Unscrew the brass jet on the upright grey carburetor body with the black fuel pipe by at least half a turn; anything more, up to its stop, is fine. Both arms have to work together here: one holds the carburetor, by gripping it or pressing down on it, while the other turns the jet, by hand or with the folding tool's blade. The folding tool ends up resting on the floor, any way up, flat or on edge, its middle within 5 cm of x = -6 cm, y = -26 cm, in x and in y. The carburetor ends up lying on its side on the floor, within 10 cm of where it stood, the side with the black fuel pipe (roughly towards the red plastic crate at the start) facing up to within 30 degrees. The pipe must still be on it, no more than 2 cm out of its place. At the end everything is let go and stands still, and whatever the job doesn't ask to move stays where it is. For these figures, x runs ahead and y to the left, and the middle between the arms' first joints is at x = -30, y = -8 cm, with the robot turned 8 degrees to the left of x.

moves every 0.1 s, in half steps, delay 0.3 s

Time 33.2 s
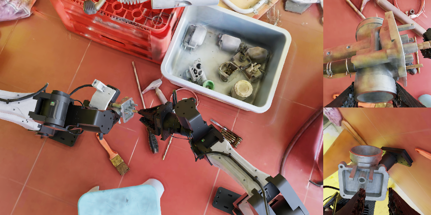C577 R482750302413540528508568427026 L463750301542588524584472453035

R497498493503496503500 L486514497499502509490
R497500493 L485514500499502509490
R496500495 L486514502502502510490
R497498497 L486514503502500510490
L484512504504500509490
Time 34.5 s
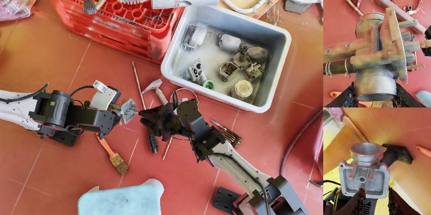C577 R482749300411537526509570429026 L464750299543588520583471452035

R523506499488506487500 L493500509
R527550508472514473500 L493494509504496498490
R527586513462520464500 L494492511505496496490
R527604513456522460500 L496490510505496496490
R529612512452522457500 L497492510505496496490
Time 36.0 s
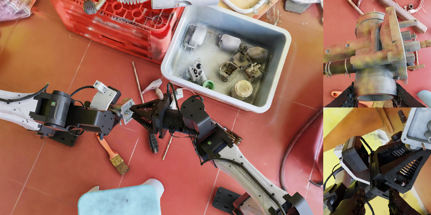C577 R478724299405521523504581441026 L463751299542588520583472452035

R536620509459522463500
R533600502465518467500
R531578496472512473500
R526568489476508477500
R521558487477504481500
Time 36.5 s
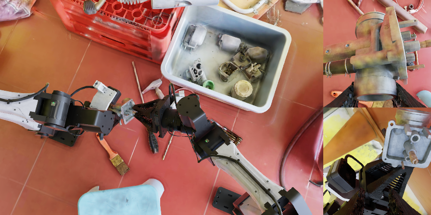C577 R480733301409531527506575434026 L463751299542588520583472452035

R518546486481502484500
R514538486484500487500
R510530487488498492500
R506520489491498495500
R503512492495498498500
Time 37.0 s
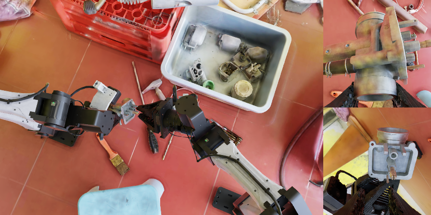C577 R482739302413540529509569428026 L463751299542588520583472452035

R502508495
R500504496
R498502496
hold
hold
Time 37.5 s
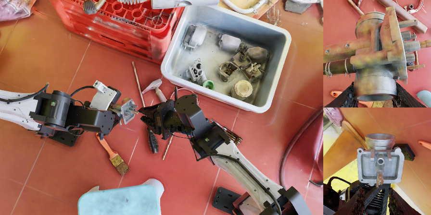C577 R483741301414544527510566426026 L463751299542588520583472452035

hold
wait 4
R496502500503500501500
R494504500505500502500
R491506504507500501500
R486500508510500504500
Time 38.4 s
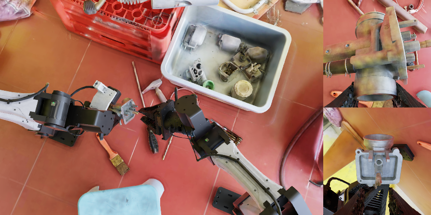C577 R484742300415545527511565425026 L463751299542588520583472452035

R481492512511500506500
R479488513511502506500
R479486511510502504493
R478486509510502504493
R482482509510502504500
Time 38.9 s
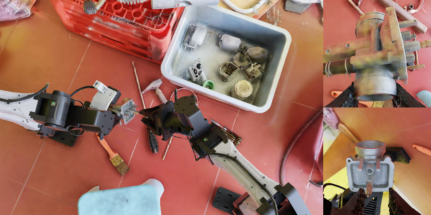C577 R483746301415546526511565424026 L463751299542588520583472452035

R485482510510502504500
R487480510510502504500 L504496498
R487480510510502504500 L504498498
R487480510510502504500 L504498498
R487480510510502504500 L504496500
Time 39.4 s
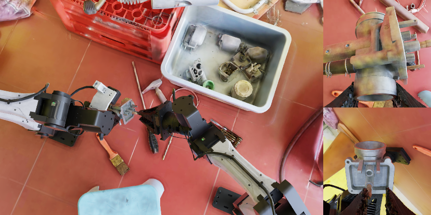C577 R482747301415546526512565425020 L463751299541589521584472453035

R487480510510502504500 L504496500
R490480508509502505500 L506496498
R492480507507500506500 L507496497
R492480507507500506500 L508496499
R495486504 L506496500
R500494500
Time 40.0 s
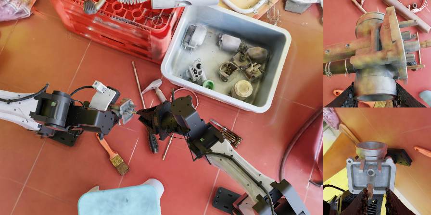C577 R481746301415545528511567426020 L463751299541589521584473453035

L496500500
L496502500
L496500500
R506500500 L496500500
R508500499 L496500500
R510502498497500497492 L496502500
R509502496497500497492 L496502500
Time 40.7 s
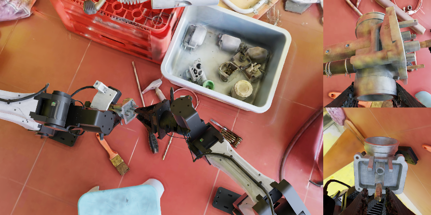C577 R480744302414541529509569428020 L464751299543588520583471453035

R507502495497500497484 L496500500
R507502495497500497487 L496500500
R506498498499500498495 L495502498
R506498500499500498495 L495502498
R506498500499500498495 L496500500
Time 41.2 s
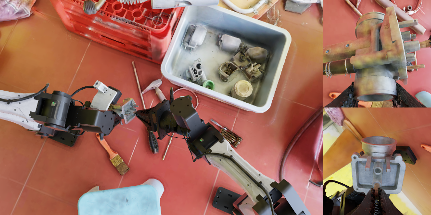C577 R480745302414542528510568428006 L464751299543588521583471452035

R506498498539480484495 L496502500
R506498498581458471495 L496502500
R506498500617440459495 L495502498
R506498500638430452495
R507498501646426449495
R505496502652424449495
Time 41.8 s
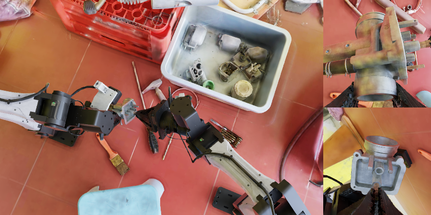C577 R481745302414543527521578442006 L464751299543588521582471451035

R505494502656422448495
R506494504658422449495
R504494505660420448495
R504492505662420447495
R504494505664418446495
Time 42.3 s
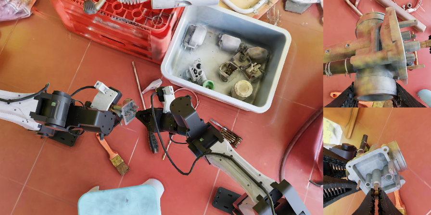C577 R481745303415547525553577537006 L464751299543588520582472451035

R505494502664418446495
R504494500664416446495
R504494500666416446495
R504494498666414446495
R504494498668414445495
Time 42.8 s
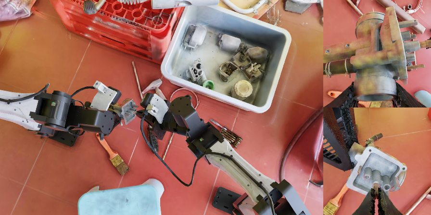C577 R481743305417549527532502595006 L464751299543588520583470454035

R504494498666414446495
R504494498664416446495
R504494498643426453495
R504494498622438461495
R504496498583458475495
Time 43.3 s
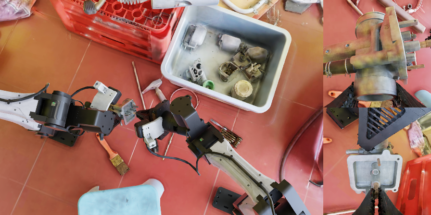C577 R479741304418548530483429569006 L464751299543588520583470453035

R504496498554474484495
R504496498533484491495
R504496498522490495495
R504496498516492498495
R504496498513494499495
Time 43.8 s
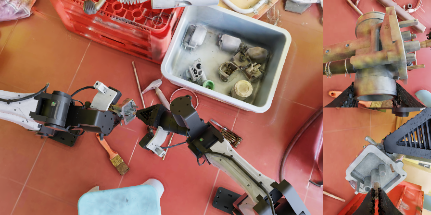C577 R479741303417547531456412515006 L464751299543588520583471452035

R504496498508496499495
R504496498
R504496498
R504498498
R504498498
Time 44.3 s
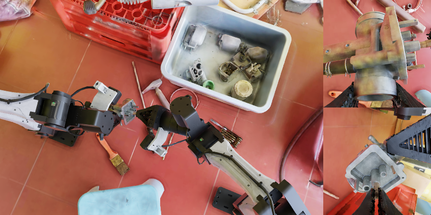C577 R479741303417546531453412506006 L464751299543588520583471452035

hold
hold
hold
hold
hold
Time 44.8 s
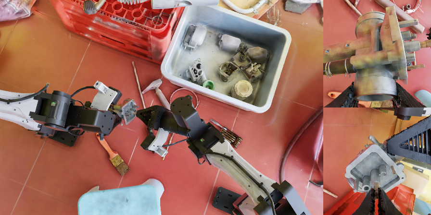C577 R479740302417546532453412505006 L464751299543588520583470452035

R500500500499500503527
R500500500499500503527
R497502499498500501519
R491510495 L516494496500502494490
R491514495 L522492495498502490490
R491514495 L522492495498502490490
R509506490 L522492495498502490490
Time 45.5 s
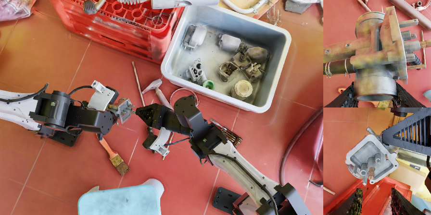C577 R480738303417544533455411504031 L461752300538590521585476453035

R525498488 L519494494499502492490
R550484480487504501500 L514496497
R571472473481508501500 L507498497
R566478476481508501500
R559486476468510502500 L498512496506506500490
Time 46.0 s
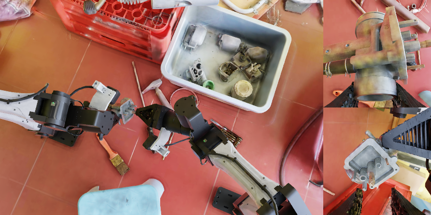C577 R481738302416544533455411504031 L463751299541589521584472453035

R557502475456512503500 L496524495513512499490
R561502475446518505500 L491546489523522499490
R559492476445520509500 L488560486530530501490
R554486474444520512500 L488564487536532498490
R553484476443520513500 L494560491538532493490
